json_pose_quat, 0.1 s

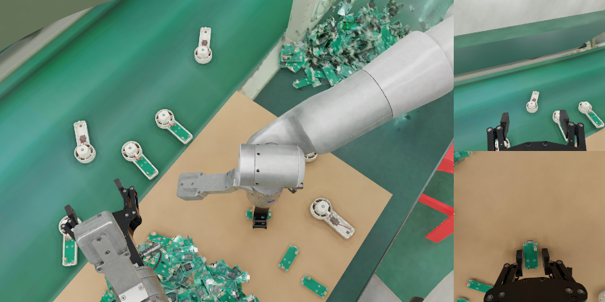R 330 7 17, 0 0 -100, 73 -68 0, 27. L 467 219 215, 96 -15 -24, -16 -99 -2, 71. Camera 219 182 804, 29 -25 -92, -65 -76 0
{"right": {"position": [0.330, 0.007, 0.017], "rotation": [0.001, -0.916, -0.400, 0.000], "gripper": 0.027}, "left": {"position": [0.467, 0.219, 0.215], "rotation": [0.043, 0.785, -0.068, 0.614], "gripper": 0.071}}

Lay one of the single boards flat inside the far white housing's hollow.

{"right": {"position": [0.327, 0.007, 0.011], "rotation": [0.003, -0.916, -0.400, 0.003]}}
